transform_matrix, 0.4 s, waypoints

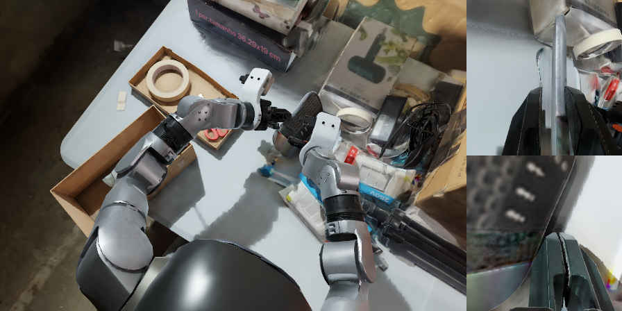R 383 -13 12, 49 17 -86, 22 -97 -7, 0. L 397 70 82, 60 -55 -57, -12 -77 62, 17. Camera 95 25 734, 24 14 -96, 50 -87 0
right matrix: 0.845 0.219 0.488 0.383 0.155 -0.973 0.169 -0.013 0.512 -0.067 -0.856 0.012; gripper: 0.000
left matrix: 0.789 -0.118 0.603 0.397 0.307 -0.775 -0.553 0.070 0.533 0.621 -0.575 0.082; gripper: 0.017

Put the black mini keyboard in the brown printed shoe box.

right matrix: 0.842 0.236 0.485 0.379 0.156 -0.967 0.200 -0.002 0.516 -0.092 -0.851 0.014
left matrix: 0.801 -0.086 0.593 0.390 0.360 -0.722 -0.591 0.061 0.479 0.687 -0.547 0.082; gripper: 0.023
